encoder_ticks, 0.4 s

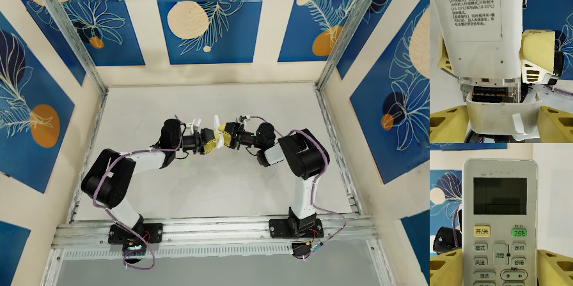R joints 22 112 40 74 -54 92, 354 -28 150, 28 96 2, 0 2 -100, 54. L joints -28 96 44 35 51 -74, 305 -9 167, 16 -97 -19, -1 -20 98, 53. Camera -176 3 956, 51 -1 -86, -3 -100 -1
2293,3328,2508,2894,1438,3091,54,1725,3139,2545,2444,2625,1206,53

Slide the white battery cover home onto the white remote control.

2293,3328,2508,2894,1438,3091,13,1718,3162,2536,2472,2599,1185,12
